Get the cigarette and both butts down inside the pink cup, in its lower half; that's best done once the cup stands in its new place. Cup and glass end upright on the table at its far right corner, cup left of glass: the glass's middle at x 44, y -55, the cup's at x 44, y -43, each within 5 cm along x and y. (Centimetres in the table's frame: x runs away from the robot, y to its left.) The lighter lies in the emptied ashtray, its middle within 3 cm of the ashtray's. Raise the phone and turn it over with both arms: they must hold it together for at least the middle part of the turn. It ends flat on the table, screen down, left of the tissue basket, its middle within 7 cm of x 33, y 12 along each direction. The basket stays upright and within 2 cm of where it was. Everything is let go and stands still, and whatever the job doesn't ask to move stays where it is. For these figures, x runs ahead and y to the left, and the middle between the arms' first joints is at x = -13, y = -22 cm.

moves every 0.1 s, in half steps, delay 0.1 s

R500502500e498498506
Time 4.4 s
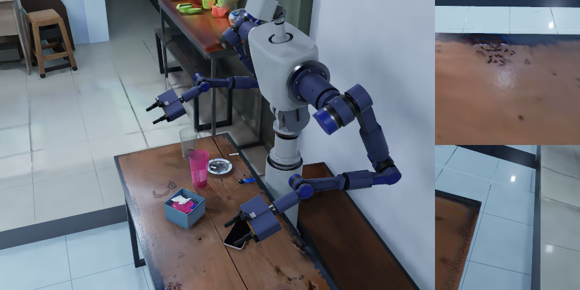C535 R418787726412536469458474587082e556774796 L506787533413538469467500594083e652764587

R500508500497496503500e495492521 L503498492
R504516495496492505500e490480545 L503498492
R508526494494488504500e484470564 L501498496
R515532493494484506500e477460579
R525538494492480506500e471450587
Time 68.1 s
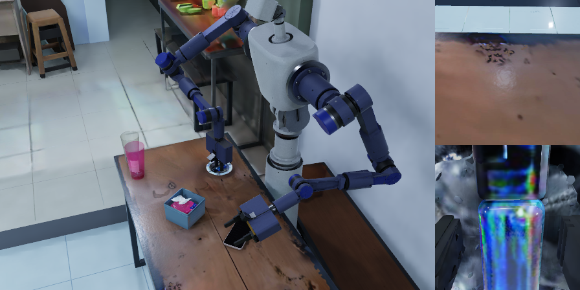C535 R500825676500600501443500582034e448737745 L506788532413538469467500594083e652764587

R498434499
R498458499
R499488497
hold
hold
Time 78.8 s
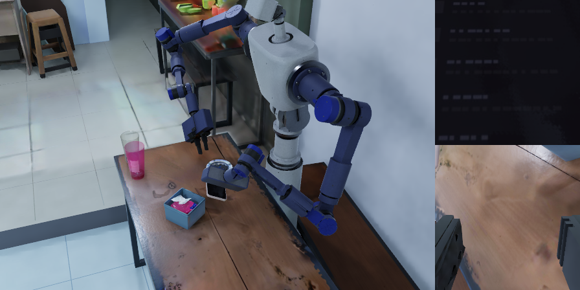C535 R483778641522553418437572530034e447728785 L494779594470570565593537503075e586779539

R475454457463496489500 L466446524500482517490
R475452457463496489500 L467446522500482517490
R477454458464496487500 L467446522501482515490
R477452458463494489500 L466444524503482516490
R477452456463494491500 L466444524503482516490
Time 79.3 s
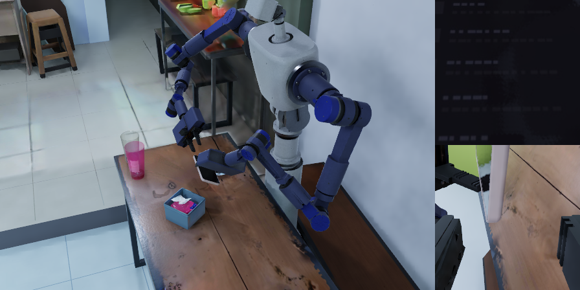C535 R476765630530521407441581499034e459748785 L485766600450564559585550518075e582781546

R479450457463494489500 L467446522501482515490
R488470475477496492500 L480468514500490511490
R498492493495500496500 L494490504
hold
hold
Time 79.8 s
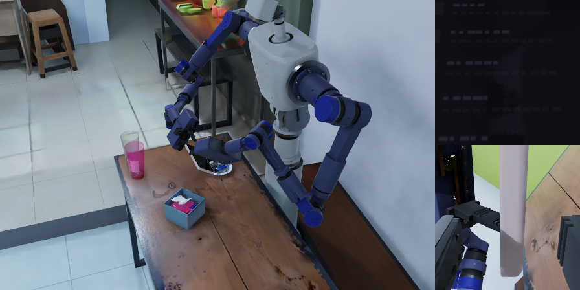C535 R473758623534500406446582481034e470762776 L480757603439558554578557526075e579782551

hold
hold
R501500492
R504502482
R510500478
R511500476
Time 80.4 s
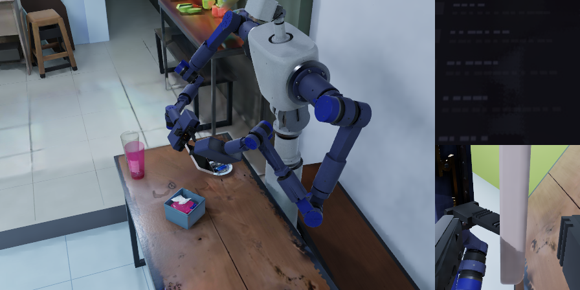C535 R474758621534500406446582481034e470763774 L480757603439558554578557526075e579782551

R505498485
R505498487
R506500483
R505500485
R505500485500500500486
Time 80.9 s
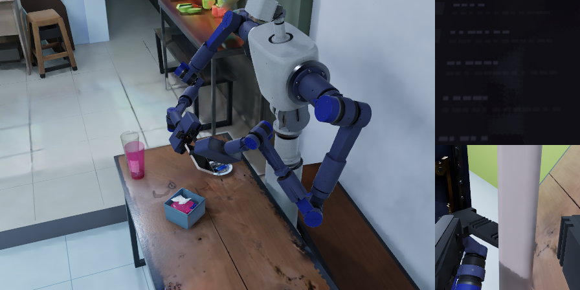C535 R475757617534500406446582481034e470764770 L480757603439558554578557526075e579782551

R505500485500500500486
R505500485500500500493
R503498491
R503498492500500500479
R503500491500500500479
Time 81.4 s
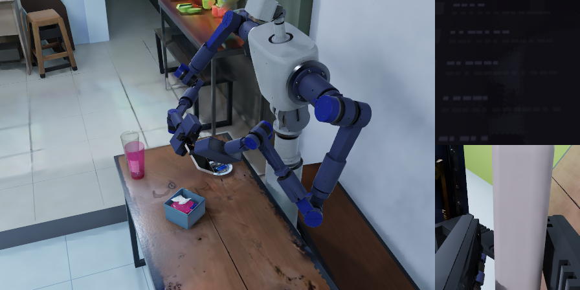C535 R476758614534501406445582481016e470764767 L480757603439558554578557526075e579782551

R502500494498500499490
R501500498498500499490
R501500498500500500490
hold
R502498501494500517490 L501500503495498515490
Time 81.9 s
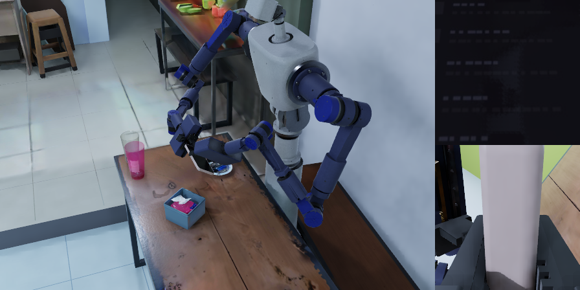C535 R476758613534500406446582481011e471765766 L479758602439558553578557526075e581782551

R502500501489500532490 L501500503489498530490
R500500500487500536490 L504504501490500535490
R500500500487500536490 L504504501490500535490
R503500499487500536490 L505504504490500535490
R501500498487500538490 L503504503487500536490
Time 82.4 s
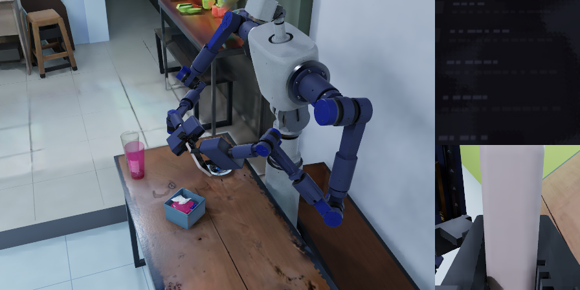C535 R476758613533500406425560474011e473766765 L479757602424543548557580519075e599783553

R500500500487500538490 L504506501487498536490
R502500501487500536490 L504506501490500535490
R502500501487500536490 L505506504490500535490
R503498499487500536490 L503504503490500535490
R501498498487500536490 L504504501490500535490
